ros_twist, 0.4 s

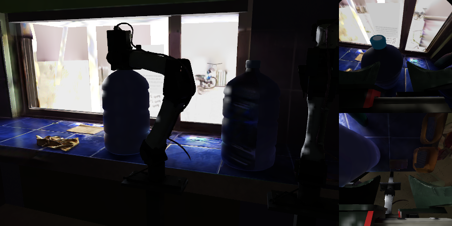R 275 -294 327, 49 -1 -87, 0 -100 1, 87. L 244 460 421, 99 13 -1, 13 -99 3, 86. Camera -852 -73 475, 93 30 -22, 31 -95 0

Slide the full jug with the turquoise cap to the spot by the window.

right_twist: {linear: {x: 0.000, y: 0.000, z: 0.000}, angular: {x: 0.00, y: 0.00, z: 0.00}}
right_gripper: {position: 0.087}
left_twist: {linear: {x: 0.005, y: 0.060, z: -0.004}, angular: {x: 0.00, y: 0.00, z: 0.08}}
left_gripper: {position: 0.087}
